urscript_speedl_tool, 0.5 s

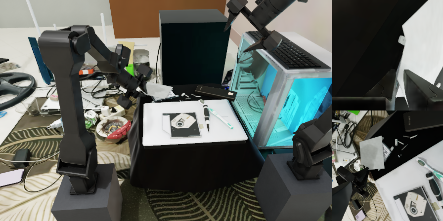R 220 227 670, -45 79 42, 70 60 -39, 86. L -95 482 758, 45 77 46, 54 -64 55, 6. Camera 518, -1 60 80, 100 1 0

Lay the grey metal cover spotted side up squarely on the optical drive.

speedl(in_tool([-0.044, -0.013, -0.003, -0.04, -0.14, 0.24]), a=5) # right
rq_move(0) # right
speedl(in_tool([0.000, 0.034, -0.027, 0.00, 0.00, 0.00]), a=5) # left
rq_move(255) # left
